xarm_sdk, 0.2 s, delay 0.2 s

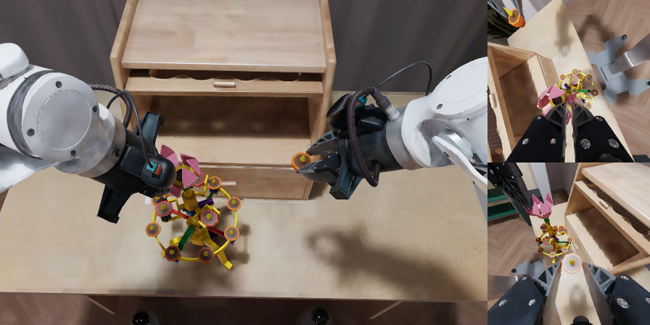R 394 -143 366, 27 58 -77, 91 -42 -1, 34. L 359 70 365, 18 -30 -94, -88 38 -29, 6. Camera 94 -45 861, 52 -1 -85, -1 -100 0
right.set_servo_cartesian([393.5, -143.1, 365.8, -179.6, -39.9, 64.8])
right.set_gripper_position(326)
left.set_servo_cartesian([359.5, 69.9, 365.0, -162.8, -11.3, -117.1])
left.set_gripper_position(61)

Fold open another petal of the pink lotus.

right.set_servo_cartesian([393.4, -143.2, 365.7, -179.6, -40.0, 64.9])
right.set_gripper_position(0)
left.set_servo_cartesian([356.6, 73.5, 362.1, -162.8, -11.1, -117.2])
left.set_gripper_position(55)
